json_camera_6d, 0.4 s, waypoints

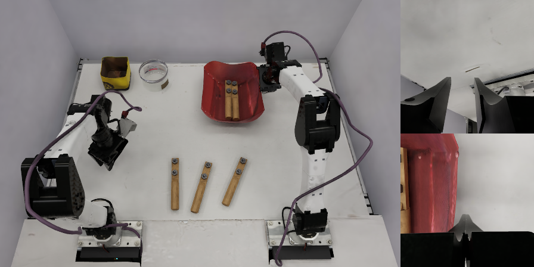R 255 -172 1132, -4 -4 100, 100 -9 4, 0. L -316 100 946, -1 50 87, 86 44 -25, 34. Camera 978, 0 -49 -87
{"right": {"position": [0.255, -0.172, 1.132], "rotation": [-0.084, -0.995, -0.048, 0.995, -0.086, 0.040], "gripper": 0.000}, "left": {"position": [-0.316, 0.100, 0.946], "rotation": [0.504, -0.747, 0.433, 0.864, 0.440, -0.245], "gripper": 0.034}}

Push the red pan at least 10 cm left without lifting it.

{"right": {"position": [0.245, -0.184, 1.122], "rotation": [-0.077, -0.994, -0.075, 0.996, -0.081, 0.045], "gripper": 0.000}, "left": {"position": [-0.316, 0.100, 0.946], "rotation": [0.504, -0.747, 0.433, 0.864, 0.441, -0.245], "gripper": 0.035}}
